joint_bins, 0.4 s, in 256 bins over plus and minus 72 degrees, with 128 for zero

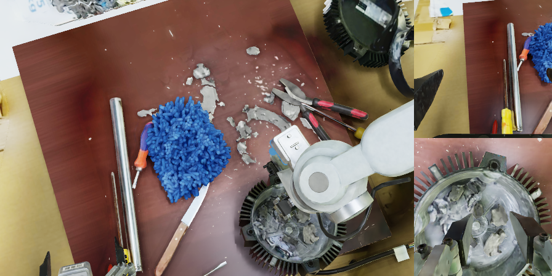R joints 2 50 -93 109 127 -6 54, 265 -139 84, 7 0 -100, 19 -98 1, 40. L joints 114 -74 -30 -123 -10 14 -2, 308 213 209, 82 -12 -57, -15 -99 -1, 101. Camera 121 82 1194, 27 -11 -96, -37 -93 0

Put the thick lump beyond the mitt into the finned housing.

124 142 147 99 144 135 132 130 128 128 128 128 128 128 128 255
